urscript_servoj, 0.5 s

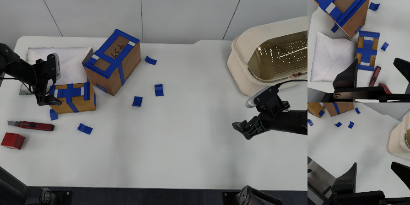R joints -24 64 -42 29 57 -71, 245 -316 217, 41 28 -87, 57 -82 0, 99. L joints 14 107 -78 -22 66 99, 368 324 165, 9 -32 -94, -97 -25 -1, 98. Camera -8 -8 845, 43 -2 -90, -1 -100 2
servoj([-0.4204, 1.1092, -0.7367, 0.5097, 0.9953, -1.2456]) # right
rq_move(2) # right
servoj([0.2473, 1.8591, -1.3577, -0.3762, 1.1511, 1.7312]) # left
rq_move(3) # left

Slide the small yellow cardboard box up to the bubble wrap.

rq_move(0) # right
servoj([0.3501, 1.3225, -0.9652, -0.5125, 1.0610, 1.2287]) # left
rq_move(0) # left
